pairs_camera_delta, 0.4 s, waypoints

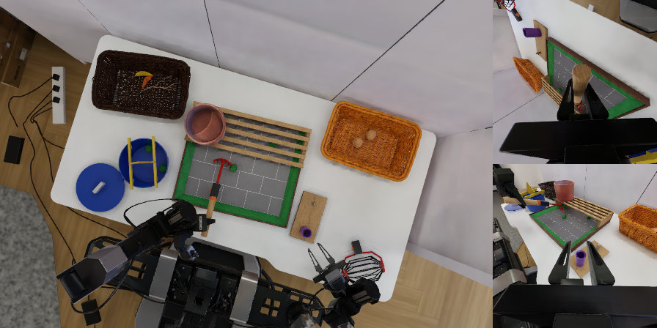R 207 257 1245, -51 -82 24, 85 -53 1, 30. L -113 175 1272, 64 4 76, -76 8 64, 19. Camera 1415, 0 -4 -100

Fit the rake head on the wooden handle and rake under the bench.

R: position x=+0 y=+0 z=+0 rotation rx=-0.1 ry=+0.0 rz=+0.0 grip=+1 | L: position x=-13 y=+1 z=+8 rotation rx=+1.1 ry=+0.1 rz=+0.0 grip=-18
